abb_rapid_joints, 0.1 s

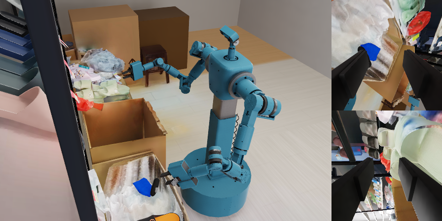R joints 114 -69 105 98 56 -50 -123, 579 -583 925, 95 29 -9, -8 -4 -100, 32. L joints -112 -70 74 -111 -55 92 -59, 577 492 874, 64 -51 -57, 45 -35 82, 45. Torso joints 144. Base. Camera 882 1468 1992, -25 -79 -56, -95 30 0
T_ROB_R: MoveAbsJ [113.7,-69.1,104.8,97.9,56.3,-49.8,-122.9], vmax, fine, tool0;
T_ROB_R: g_MoveTo 32.2;
T_ROB_L: MoveAbsJ [-111.8,-70.1,74.4,-110.9,-54.6,92.1,-59.4], vmax, fine, tool0;
T_ROB_L: g_MoveTo 44.5;
Set_torso [144.0];
Set_base [0.0,0.0,0.0];

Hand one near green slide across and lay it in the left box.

T_ROB_R: MoveAbsJ [113.9,-69.1,104.6,97.2,56.3,-49.8,-123.2], vmax, fine, tool0;
T_ROB_R: g_MoveTo 32.3;
T_ROB_L: g_MoveTo 43.6;
Set_base [0.1,0.0,0.0];
